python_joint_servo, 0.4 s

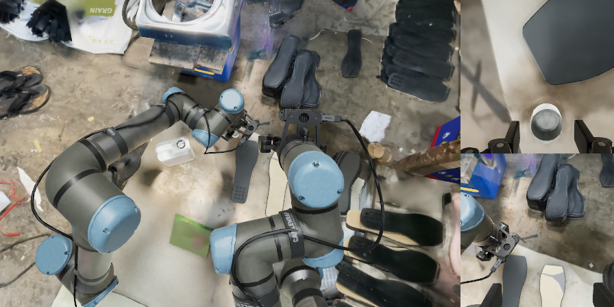R joints -72 -53 -112 -78 83 15, 373 -358 431, 49 2 -87, 2 -100 -1, 87. L joints -124 -130 -83 -57 91 87, 510 -197 32, 0 0 -100, -86 51 0, 56. Camera 162 -265 1111, 23 7 -97, 11 -99 -4
right.servo_j([-1.257, -0.933, -1.954, -1.353, 1.455, 0.262])
right.gripper.move(0.087)
left.servo_j([-2.164, -2.264, -1.443, -0.993, 1.592, 1.511])
left.gripper.move(0.056)

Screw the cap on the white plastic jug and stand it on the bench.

left.servo_j([-2.166, -2.283, -1.453, -0.964, 1.592, 1.494])
left.gripper.move(0.052)
